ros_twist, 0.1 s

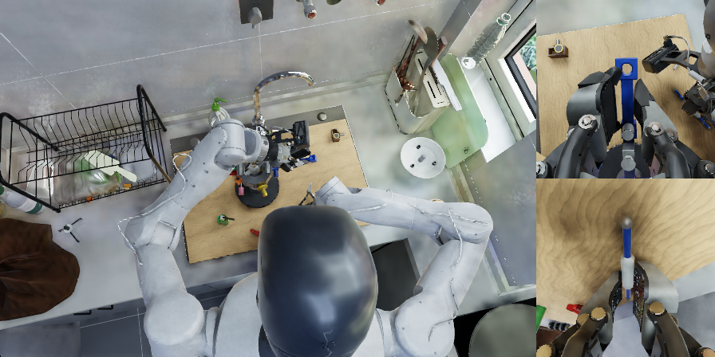R 306 -53 28, -9 28 -96, -73 -67 -13, 9. L 449 -40 244, 6 -81 -58, -100 -7 0, 9. Camera 50 48 1243, 32 1 -95, 1 -100 -1

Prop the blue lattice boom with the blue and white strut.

right_twist: {linear: {x: 0.000, y: 0.000, z: 0.000}, angular: {x: 0.03, y: 0.02, z: 0.02}}
right_gripper: {position: 0.000}
left_twist: {linear: {x: 0.000, y: 0.000, z: 0.000}, angular: {x: 0.00, y: 0.00, z: 0.00}}
left_gripper: {position: 0.000}
